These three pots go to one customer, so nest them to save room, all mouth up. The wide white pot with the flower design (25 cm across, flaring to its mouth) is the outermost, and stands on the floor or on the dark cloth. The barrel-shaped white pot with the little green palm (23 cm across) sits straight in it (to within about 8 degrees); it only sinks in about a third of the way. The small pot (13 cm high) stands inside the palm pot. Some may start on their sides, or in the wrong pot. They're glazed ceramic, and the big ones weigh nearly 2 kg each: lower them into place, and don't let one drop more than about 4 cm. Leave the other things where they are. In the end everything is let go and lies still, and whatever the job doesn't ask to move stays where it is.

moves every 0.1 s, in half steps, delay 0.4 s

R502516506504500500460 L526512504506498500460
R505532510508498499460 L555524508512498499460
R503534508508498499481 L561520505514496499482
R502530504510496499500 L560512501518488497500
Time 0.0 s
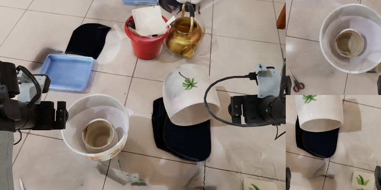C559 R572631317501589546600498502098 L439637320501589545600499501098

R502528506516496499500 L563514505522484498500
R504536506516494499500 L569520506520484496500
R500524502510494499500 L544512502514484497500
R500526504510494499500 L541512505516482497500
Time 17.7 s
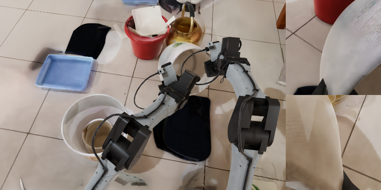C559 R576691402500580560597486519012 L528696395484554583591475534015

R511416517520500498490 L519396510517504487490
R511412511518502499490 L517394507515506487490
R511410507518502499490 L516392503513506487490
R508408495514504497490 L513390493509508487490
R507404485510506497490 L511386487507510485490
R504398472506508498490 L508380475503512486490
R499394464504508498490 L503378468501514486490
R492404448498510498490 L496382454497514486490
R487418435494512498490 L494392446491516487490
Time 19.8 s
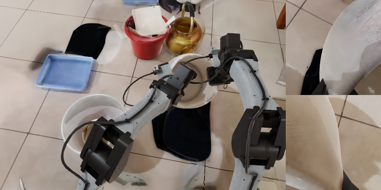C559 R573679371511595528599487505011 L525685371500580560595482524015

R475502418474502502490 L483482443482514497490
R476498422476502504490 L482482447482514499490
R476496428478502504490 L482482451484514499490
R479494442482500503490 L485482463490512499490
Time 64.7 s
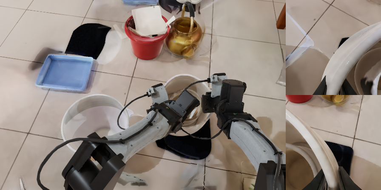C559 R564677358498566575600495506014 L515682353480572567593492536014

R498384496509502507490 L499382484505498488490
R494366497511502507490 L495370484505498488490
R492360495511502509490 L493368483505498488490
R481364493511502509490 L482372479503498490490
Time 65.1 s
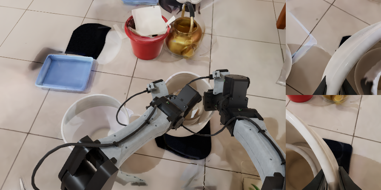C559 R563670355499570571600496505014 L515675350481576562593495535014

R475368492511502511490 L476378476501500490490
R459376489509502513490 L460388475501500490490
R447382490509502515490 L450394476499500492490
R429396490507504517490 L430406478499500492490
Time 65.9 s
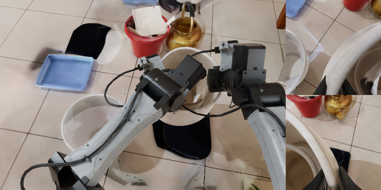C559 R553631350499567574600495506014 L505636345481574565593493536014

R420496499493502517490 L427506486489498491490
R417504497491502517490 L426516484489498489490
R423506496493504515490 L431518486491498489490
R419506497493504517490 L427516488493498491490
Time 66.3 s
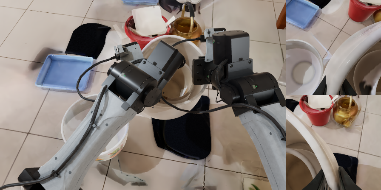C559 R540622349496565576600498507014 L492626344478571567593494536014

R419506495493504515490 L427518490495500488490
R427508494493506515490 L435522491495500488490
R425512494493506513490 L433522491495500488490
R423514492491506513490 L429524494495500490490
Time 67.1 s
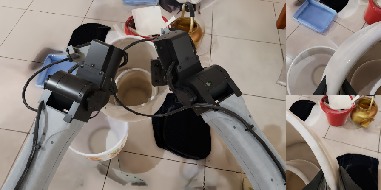C559 R513622347491566575599502510015 L465625340476572565592496539014

R441540489484508501490 L448542496489504489490
R449540490486508501490 L454542500489506491490
R457538491486508499490 L464540505491508491490
R473534494488510497490 L479538510493508489490
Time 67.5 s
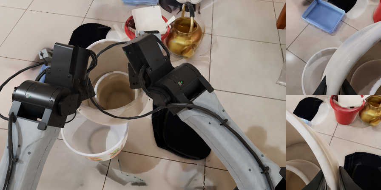C559 R499624345489568573599502512015 L451626337474573563591497541014

R484532495490510495490 L489538511493508487490
R490532497490510495490 L495536512493510489490
R492534497490510495490 L497536512495508488490
R494534498490510495490 L499536514495508486490
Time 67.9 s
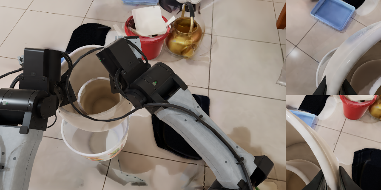C559 R489626343488571570599503514015 L441629334473576559590499543014

R496534498489510493490 L501538514495510486490
R498534498491510493490 L501538516493510487490
R498536500491510493490 L503538514493508487490
R500536500491510493490 L505536516495508486490
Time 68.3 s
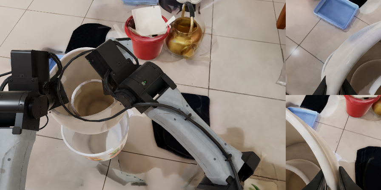C559 R485627342488572568599503514015 L437630333473577558590500543014

R504532502491510491490 L509536515495508486490
R510532501493510491490 L515536517495508486490
R512532503493510493490 L518536519495508486490
R514532503493510493490 L520536518495508486490
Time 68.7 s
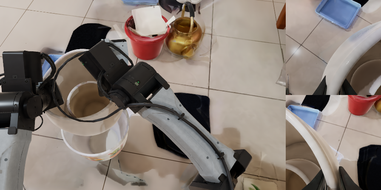C559 R482628341487573567599504514015 L434630333472577557590500543014

R514532503493510493490 L520536518495508486490
R514532503493510493490 L520536518495508486490
R512530501493510493490 L517534515495508486490
R510528501494508495490 L515528511495506488490
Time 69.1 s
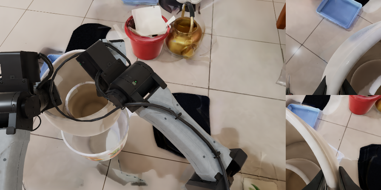C559 R482628341488573567599503515015 L434630332472577557590500543014

R504524502496506496490 L513520509495504490490
R502516504498506498490 L509510509498502494490
R504512504 L509506509500502494490
R502508504 L509504507502500494490
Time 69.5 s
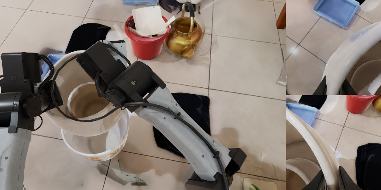C559 R483630341491575566599501512015 L435633333476579557591498541014

R504506504 L509502507502500494490
R502504504 L508500505502500494490
R502504504 L508500503502498494490
R502504504 L508500501502498494490
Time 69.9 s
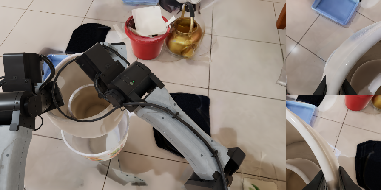C559 R483631341492575565599501511015 L435634334477579556592499540014

R502504502 L506500502502498494490
R502504502 L506500502502498494490
L506498502502498494490
L506496500502498494490
L506496500503498494490
L506496500503498494490
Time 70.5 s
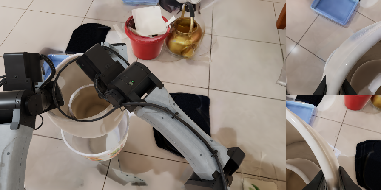C559 R483632341493576565599501510015 L435635334477580556592499539014

L506496500503498494490
L506496500502498494490
R500514500496500498490 L506510500498498494490
R500530500492500499490 L504524500494498495490
R498544498488500499490 L502536498490498495490
R498554496482500499490 L502544496488500495490
R497552492480500502490 L502540496488500495490
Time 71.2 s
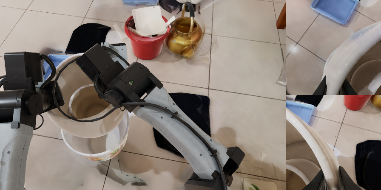C559 R483632341493575565599501510015 L435635335477580556592499539014

R495552492480500504490 L500538496490500497490
R494560495480500506490 L498544498488502497490
R492564495478500506490 L496548498488502499490
R493560493481500508490 L496546498492502499490
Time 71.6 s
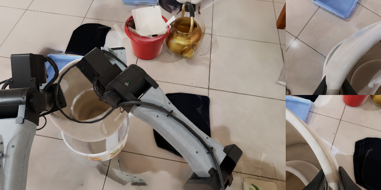C559 R484638342496578562599498510014 L435641334478584550591500540014

R495554490485500507490 L498542496
R495556490487500507490 L498542496
R499552486487502509490 L500540494
R499548484489502509490 L501536492
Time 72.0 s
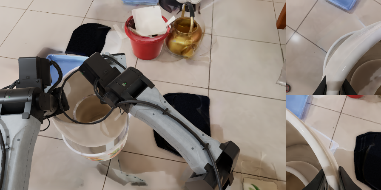C559 R483646342497582558599497510014 L435649334479587544591501541014

R499542484491502509490 L499528490
R501524484493502509490 L501512490
R503514484493502509490 L503506492
R505510484495502508490 L503500494506504500490
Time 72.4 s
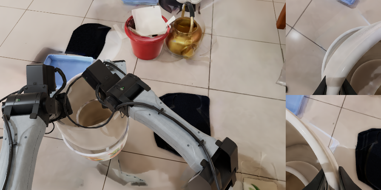C559 R483656343497583556599497511014 L434659335479588542591502541014

R505508484495502508490 L505500492506504500490
R505506484495500506490 L505500492506502498490
R505498486495500506490 L505494492506502498490
R505500486495500506490 L505494492506502498490
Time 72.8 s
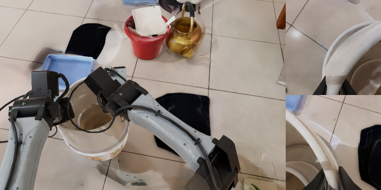C559 R482662343496583555599498510014 L434664335478588541591504541014

R505502486495500506490 L505496492506502498490
R505506486495500506490 L505500492506502498490
R505502486494500504490 L505496492506502498490
R505500486494500504490 L505496492506502496490
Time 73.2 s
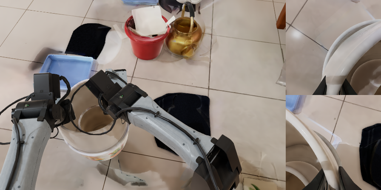C559 R482664343496583555599498510014 L434667335478588541591504541014

R505498486492500505490 L505496492504502496490
R505500486492500505490 L505496492504502496490
R505500486492500505490 L505496492504502496490
R505498486492500505490 L505496492504502496490
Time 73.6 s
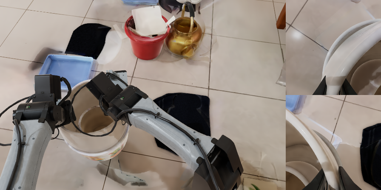C559 R482665343495583555599499510014 L434667335477588542591504541014

R505498488492500505490 L505496494
R503498490492500505490 L505494494
R503500490494500504490 L504494496
R501500492494500504490 L504494496
R500500494494500504490 L502494498
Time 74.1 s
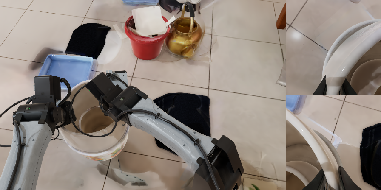C559 R482665342495583556599498510014 L434667334478588542591504541014

R498500494496500504490 L500494498
L500494498
L500494500
L498496500
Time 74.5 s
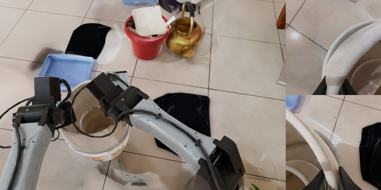C559 R483665342496583555599498510014 L435667334479588543592503540014

L498496500
L498496500
L498496500
L498496500
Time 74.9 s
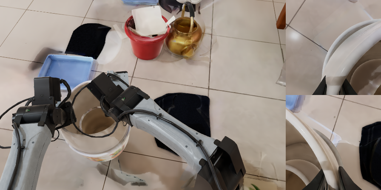C559 R483664341495584554599499510014 L435667334479588543592502540014

L498496500
L498496502
L498496502
L498496502
L498496502
R500490504498500502540 L500488502502500502540
R502478506498502502540 L500478502502500502540
R498480504502494494539 L496492500495506512539
R486504499505482482513 L483570489466512527514
R485502491502476472506 L476586480449514534506
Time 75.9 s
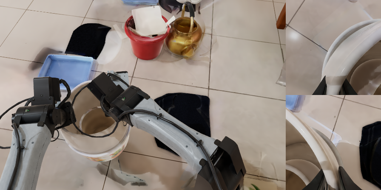C559 R483664341493585553600504507027 L436665334483587546590495543027

R489480487501476466500 L474556476447516538500
R491442487505476467500 L470514474451520542500
R491430489507476467500 L468494477455522544500
R513472489505476465500 L451520466456532546500
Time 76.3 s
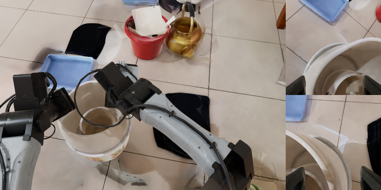C559 R486654341488585552599515498065 L439646335490579561585475546066

R529516492505476463500 L436550457458542548500
R543548486501476458500 L432576451454550550500
R559542483501476458500 L435576445456558550500
R561534483503474460500 L437582447456562548500
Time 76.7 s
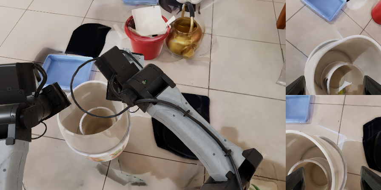C559 R489635337485583554598519497065 L438630329491577563585473545066

R555536485501472460500 L442586455455562544500
R538542493501470460500 L451594470453558540500
R524548498499470458500 L456594479453554538500
R518552499499470458500 L454594482455550536500
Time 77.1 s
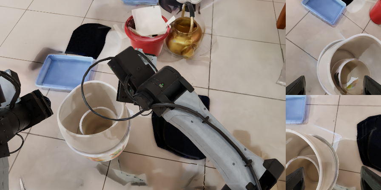C559 R501635333487583554598519494065 L431625318492575566591478535066

R516550501499470458500 L452592482455546534500
R512546503499470458500 L455592484454544532500
R508544503499472460500 L457594487454542530500
R506548503499472458500 L457596489454538528500
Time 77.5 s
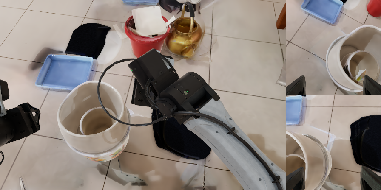C559 R508634331488583554598519494065 L428624313496573568595482524066

R506548505497472458500 L457598489454536526500
R507546507499472460500 L455598488454536526500
R504546506499472460500 L455598490454534524500
R500546506499470460500 L459598493454532524500
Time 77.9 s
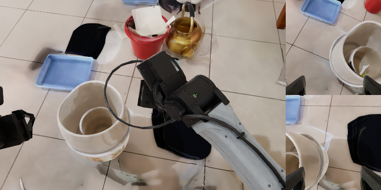C559 R510634330488583554598519494065 L427623310498572569597485519066

R495546508499470460500 L462600497452530522500
R491548513497472458500 L462602499451528520500
R491548513497472458500 L460602499451526520500
R489548513497472458500 L460602499451526520500
